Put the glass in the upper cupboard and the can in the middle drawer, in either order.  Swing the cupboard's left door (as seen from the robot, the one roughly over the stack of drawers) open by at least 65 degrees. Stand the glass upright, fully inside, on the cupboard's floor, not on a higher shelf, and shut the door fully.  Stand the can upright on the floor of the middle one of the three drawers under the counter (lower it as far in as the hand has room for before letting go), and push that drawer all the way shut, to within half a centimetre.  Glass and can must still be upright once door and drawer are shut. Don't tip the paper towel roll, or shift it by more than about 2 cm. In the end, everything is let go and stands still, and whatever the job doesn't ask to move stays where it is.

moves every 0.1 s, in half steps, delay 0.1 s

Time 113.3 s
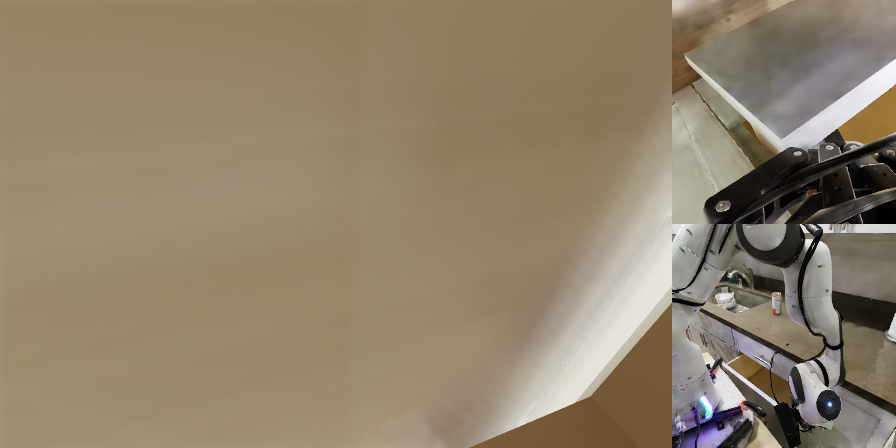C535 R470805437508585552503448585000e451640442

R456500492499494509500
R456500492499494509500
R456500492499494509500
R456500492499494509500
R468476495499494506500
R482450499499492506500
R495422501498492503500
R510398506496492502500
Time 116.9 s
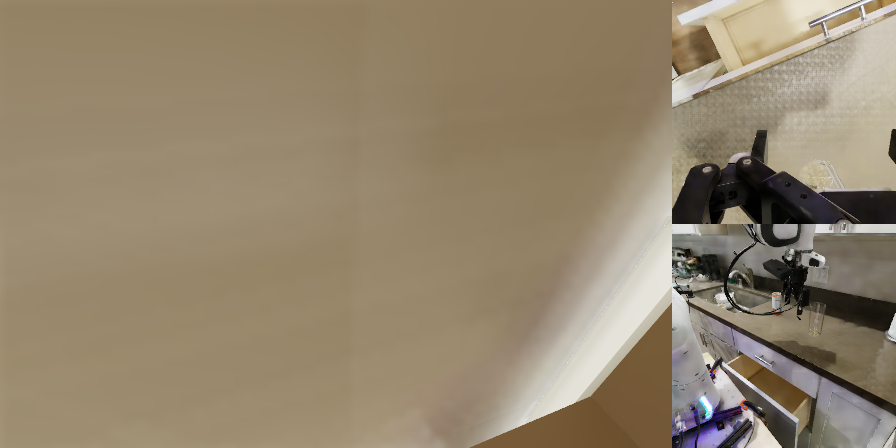C535 R491705477499599511504489599087e377603474

R525494586
R522494572
R524494576499502502500
R527494579497502501500
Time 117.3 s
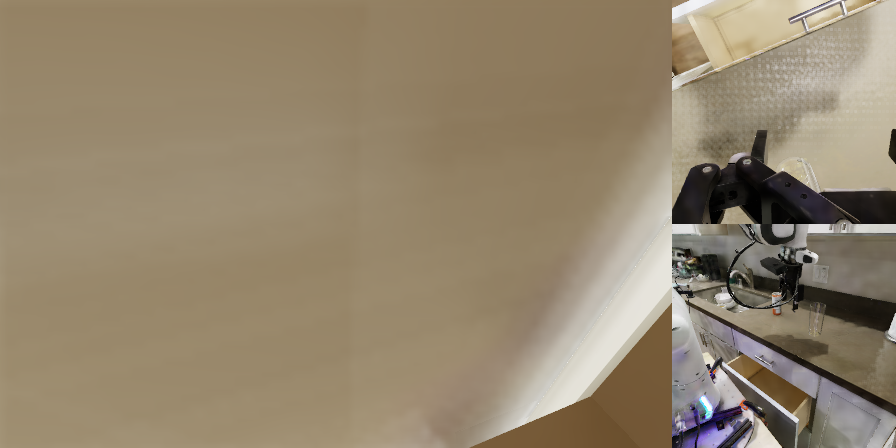C535 R494705488498600509505492600087e381603475

R529494590
R524496576
R527496579499502502500
R528496580499504502500
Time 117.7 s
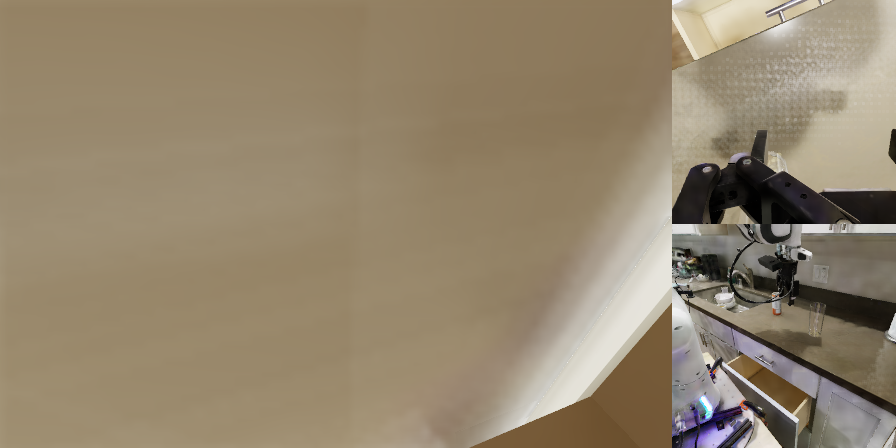C535 R498704500499600507505493600087e385602477

R531496591
R526496577497504501500
R528496578
R528496580
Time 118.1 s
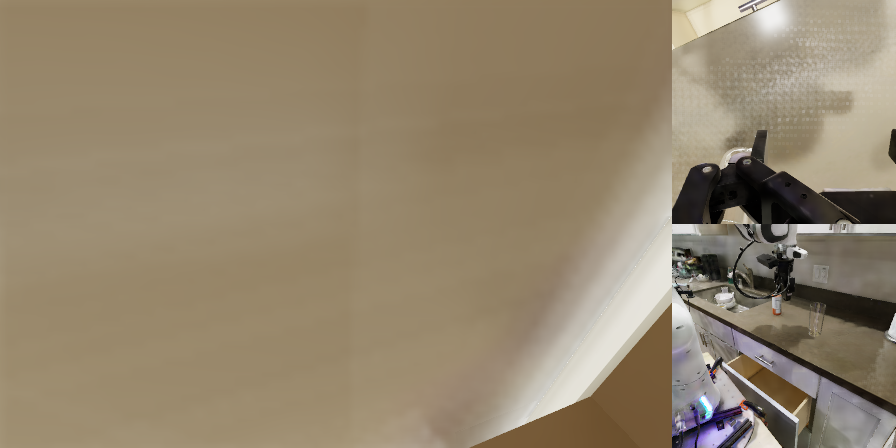C535 R501704511499600507507493600087e391602478

R533496588496502500500
R528496570
R529496571493502500500
R533496574493502500500
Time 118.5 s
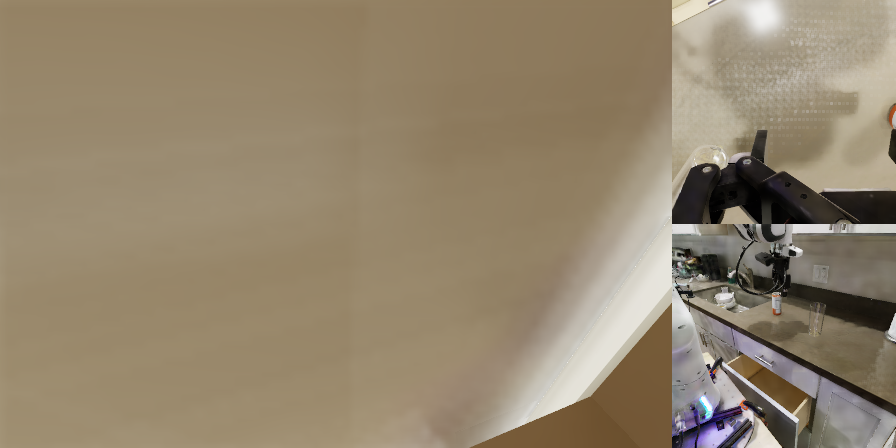C535 R504704524499600507509493599087e397603480

R535496582493502500500
R528496566493500500500
R529498569493500500500
R529496571492502502500
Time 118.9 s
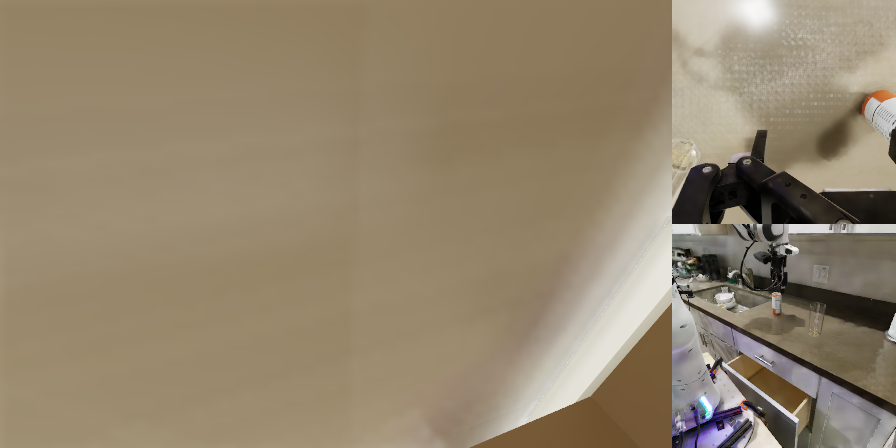C535 R508703535500600506510494599087e404604482

R530494581492502502500
R522494567492502502500
R524496568492502502500
R525496567491502504500
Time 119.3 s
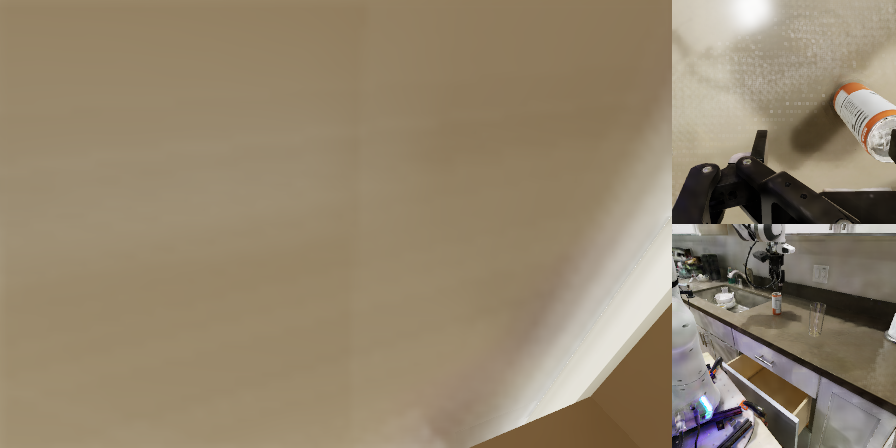C535 R512703547500600505511495599087e411606484

R524494564491502504500
R522494560492500502500
R518496544492500502500
R515496533492500502500
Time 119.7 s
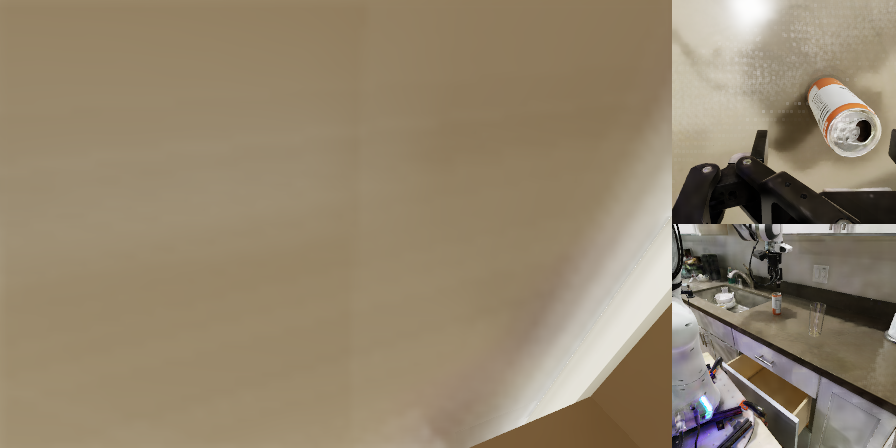C535 R515703557500600504512496599087e418609487

R512496526492500502500
R510494522492500502500
R509494520492500502500
R506494518493500500500
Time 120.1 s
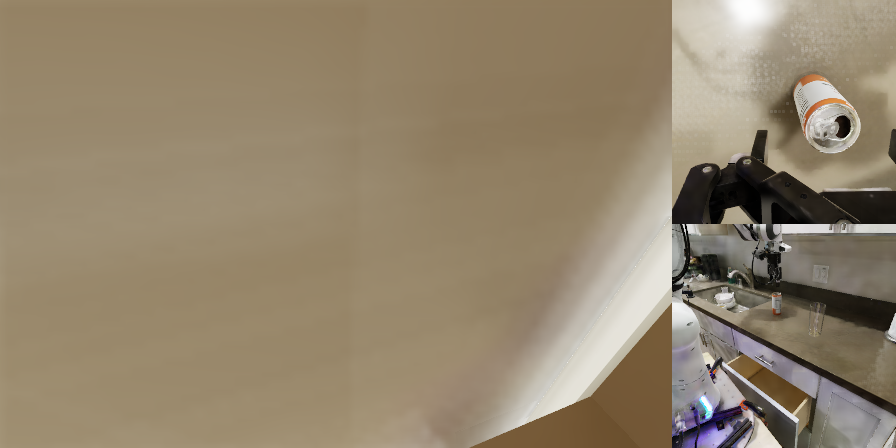C535 R517703562500600504512496599087e423611489

R505494515491500499500
R503494514491500499500
R503494514490500501500
R502496508492500502500
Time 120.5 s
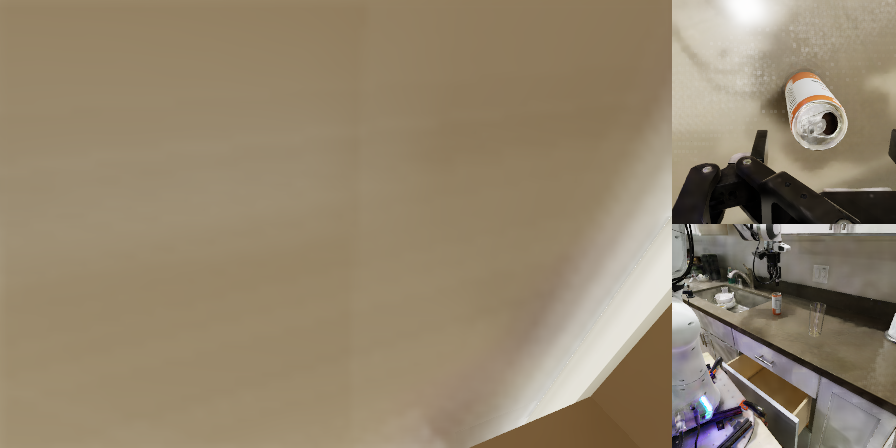C535 R518703565500600504513496599087e425612490

R501496503493500500500
R501496498493500500500
R499496495493500500500
R499496495493500500500
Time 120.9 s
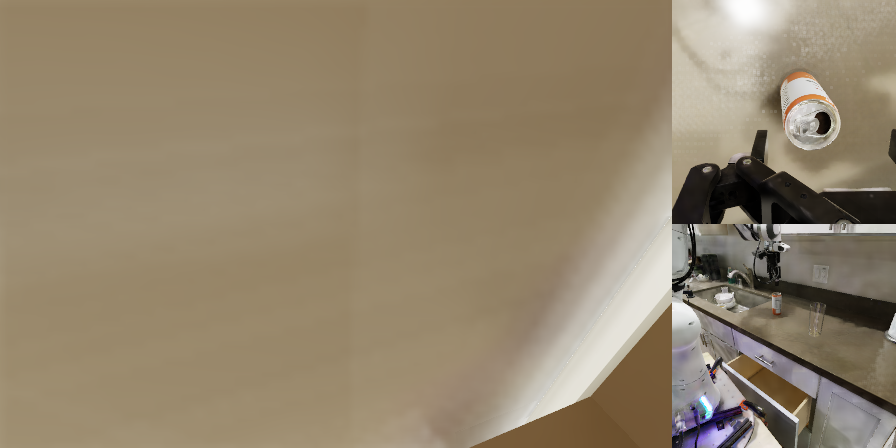C535 R519703566500600504513497599087e426613491

R497496493493498500500
R498496496493498500500
R498496499
hold
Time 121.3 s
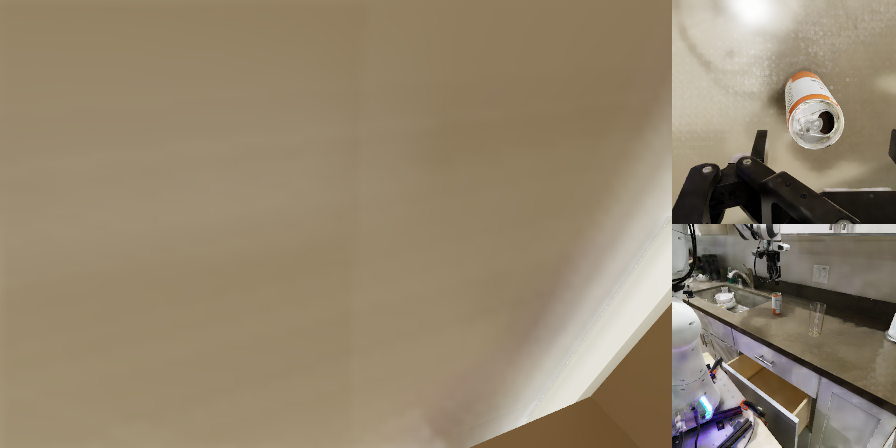C535 R518703566500600501513499599087e426613491

hold
hold
hold
hold
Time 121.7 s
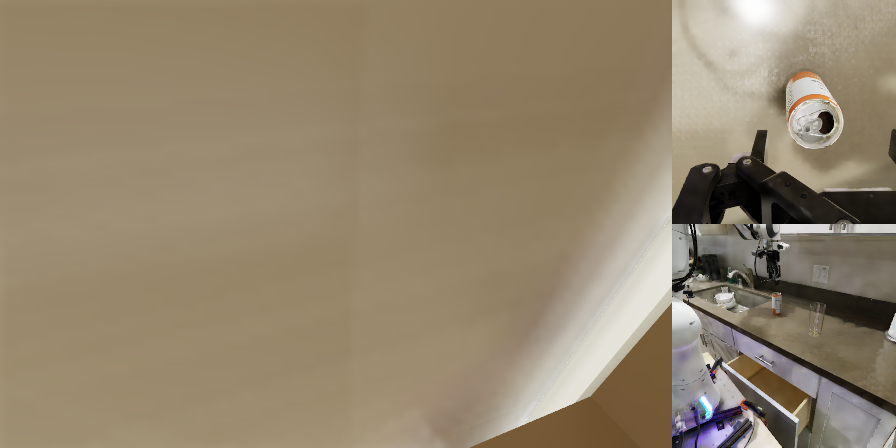C535 R518702566499600500512500599087e427613492

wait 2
R510520499503500495500
R521540501505500489500
R523558500506500487500
R519568500505500489500
R511552497502500492500
R504544498502502497500
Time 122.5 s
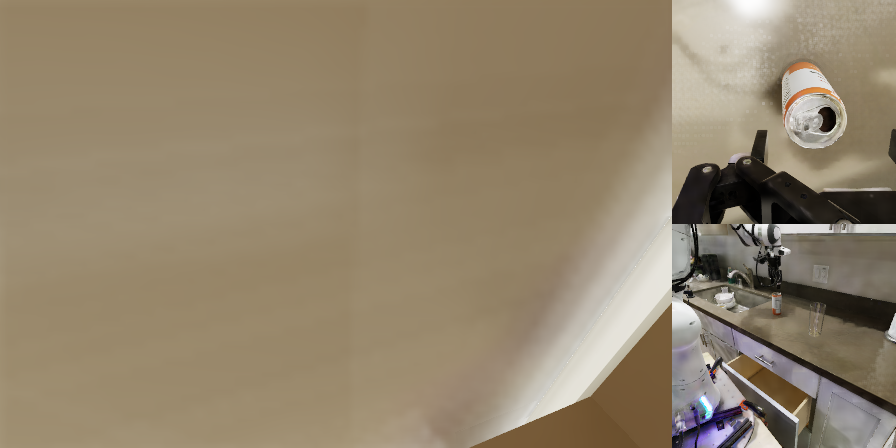C535 R522709566503600501512499599087e428614492

R501536498
R501534498501500498500
R501528498
R500526500
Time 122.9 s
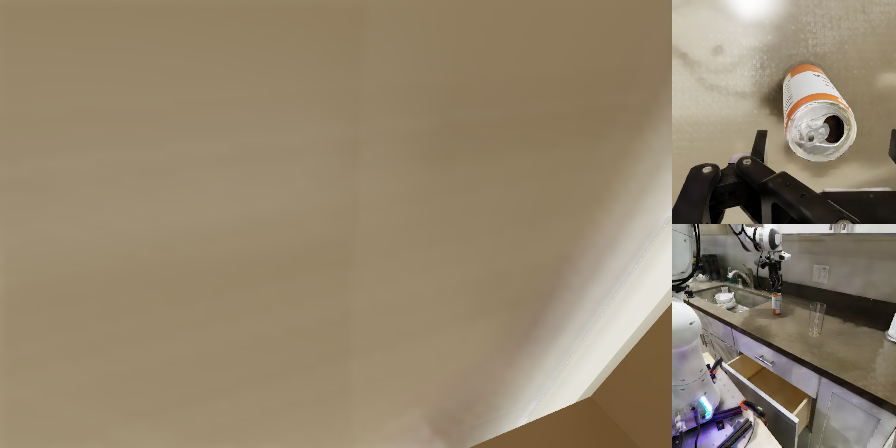C535 R522714566502600501513499599087e430615492

R500524500501500498500
R500524500
R500524500
R502524501501500498500
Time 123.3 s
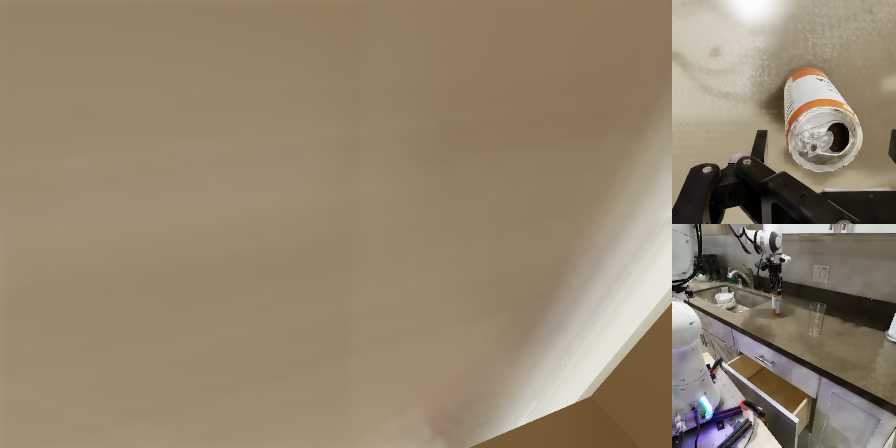C535 R522717566501600500512500599087e431616493

R502522501
R502516501
R502510501
R502506501
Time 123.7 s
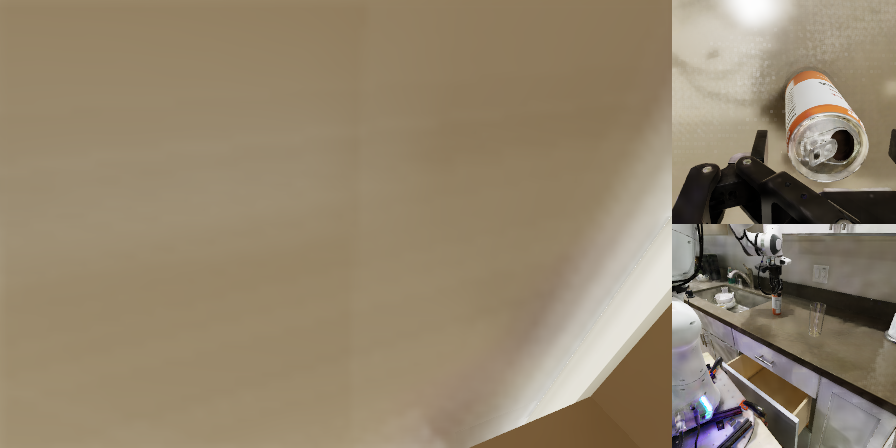C535 R522720566500600500512500599087e433617493

R502504501
R502504501
R502504501
R500504500
